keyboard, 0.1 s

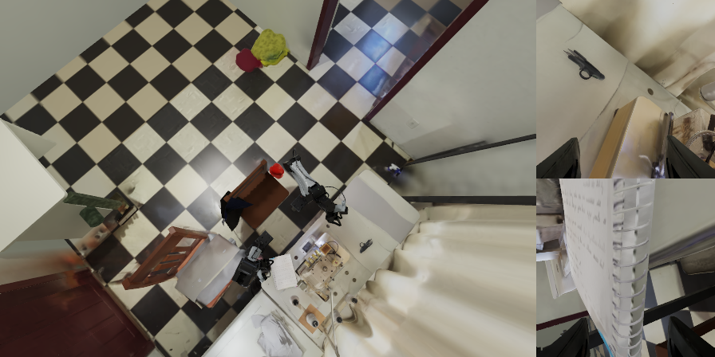R 13 1766 -162, 85 49 18, -47 87 -15, 51. L 424 1516 97, 68 43 -59, -31 -56 -77, 53. Camera 1779, 0 97 23, 100 0 0

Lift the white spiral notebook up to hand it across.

R> x3
